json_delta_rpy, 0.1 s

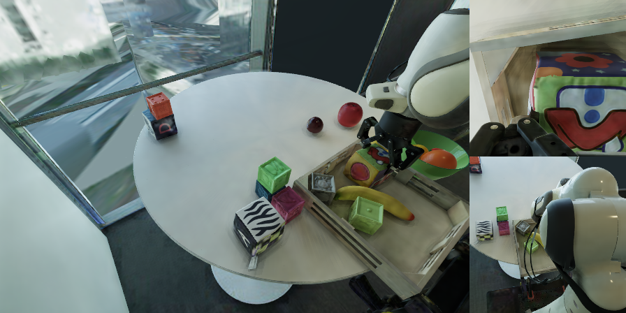R 458 -88 61, 0 0 -100, -99 13 0, 71. Camera 324 438 505, 58 -38 -72, -55 -83 -1

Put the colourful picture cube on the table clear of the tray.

{"arm": {"position": {"x": -1.1, "y": 1.4, "z": 8.8}, "grip": 0.35}}
